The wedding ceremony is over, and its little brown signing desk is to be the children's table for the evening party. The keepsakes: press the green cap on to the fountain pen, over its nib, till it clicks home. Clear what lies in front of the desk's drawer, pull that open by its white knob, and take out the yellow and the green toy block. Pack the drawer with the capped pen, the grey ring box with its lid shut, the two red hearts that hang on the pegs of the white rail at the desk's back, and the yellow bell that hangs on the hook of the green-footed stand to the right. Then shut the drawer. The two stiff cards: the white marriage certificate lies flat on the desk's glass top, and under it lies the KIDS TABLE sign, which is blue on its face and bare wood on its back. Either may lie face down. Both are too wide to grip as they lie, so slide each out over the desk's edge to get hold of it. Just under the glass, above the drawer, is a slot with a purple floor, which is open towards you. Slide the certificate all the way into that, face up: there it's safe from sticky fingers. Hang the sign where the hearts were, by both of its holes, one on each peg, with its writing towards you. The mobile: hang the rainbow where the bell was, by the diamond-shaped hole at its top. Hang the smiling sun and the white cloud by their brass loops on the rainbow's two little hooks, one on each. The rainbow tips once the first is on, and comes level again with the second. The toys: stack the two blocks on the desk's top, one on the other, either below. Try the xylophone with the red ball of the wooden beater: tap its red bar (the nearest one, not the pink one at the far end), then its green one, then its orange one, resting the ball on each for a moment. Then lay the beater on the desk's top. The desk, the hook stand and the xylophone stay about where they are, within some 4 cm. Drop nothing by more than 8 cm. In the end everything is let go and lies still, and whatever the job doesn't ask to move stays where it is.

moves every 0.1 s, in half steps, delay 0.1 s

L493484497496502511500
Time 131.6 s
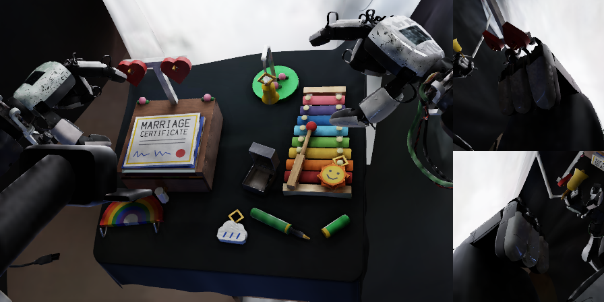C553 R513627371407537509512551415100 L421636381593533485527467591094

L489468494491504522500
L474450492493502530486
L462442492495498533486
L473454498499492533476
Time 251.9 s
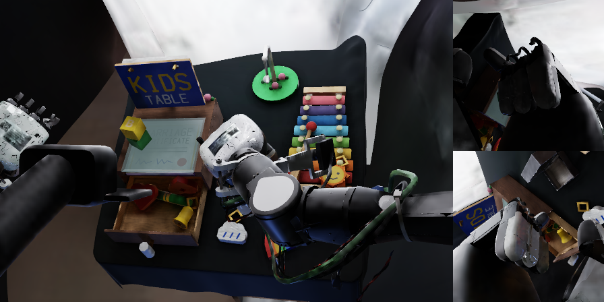C553 R478654346482598505533511406047 L379643378508592538560465572017

R644486561502554536513
R626474599507554539510
R575482632512546535508
R518494643512536535507
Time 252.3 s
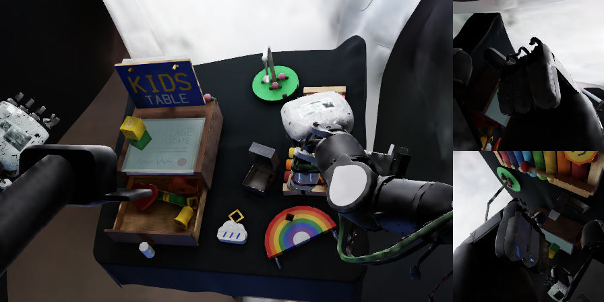C553 R499651358456589516495515401056 L379643378508592538560465572017

R461512622509522529506
R427526599506510523505
R422528566503504518505
R433524546502500512505
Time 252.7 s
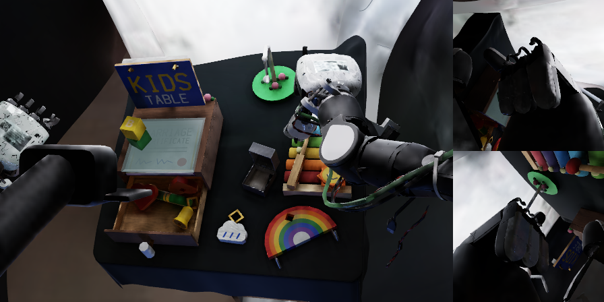C553 R497652380445578529475518405057 L379643378508592538560465572017

R459514523501500506505
R481506509
R494502503
hold
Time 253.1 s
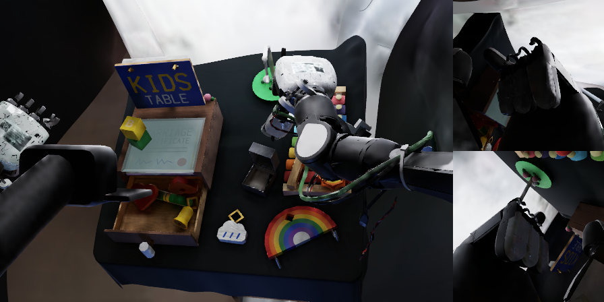C553 R490655384442576529475517405058 L379643378508592538560465572017

hold
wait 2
R495510495500500500505
R490520488500500500505
R485522480500498500505
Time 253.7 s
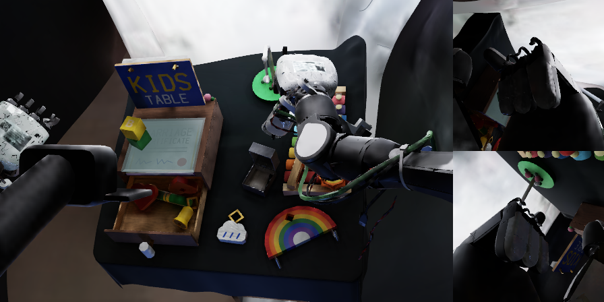C553 R490655385442575531474519405058 L379643378508592538560465572017

R484526474498498500505
R483518472498500500505
R478510467498498500505
R476506465500498500505
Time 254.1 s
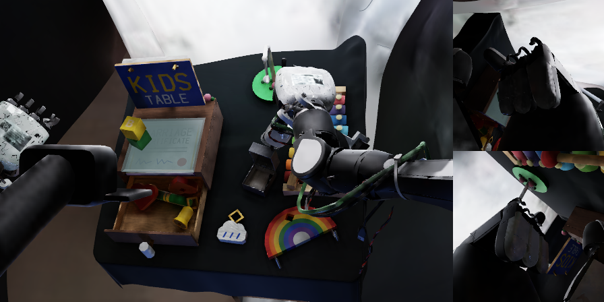C553 R488658381442575532473519406058 L379643378508592538560465572017

R478506467500498500505
R476514463498498500505
R475522462496496501505
R476530463494496501500
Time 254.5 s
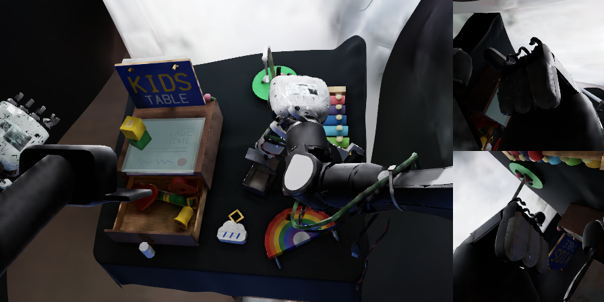C553 R486658377443575534472521406058 L379643378508592538560465572017

R478530467
R481530473
R482532475
R487526480
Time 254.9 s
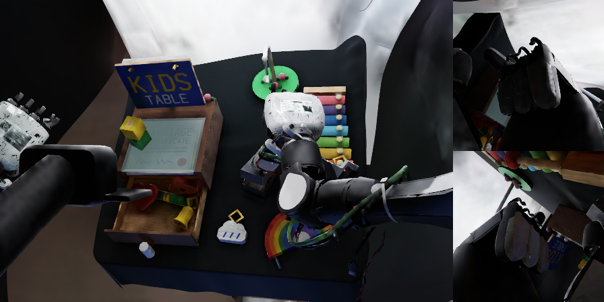C553 R483663373442575533472520406059 L379643378508592538560465572017

R489518486
R492512489
R492512489
R492514489
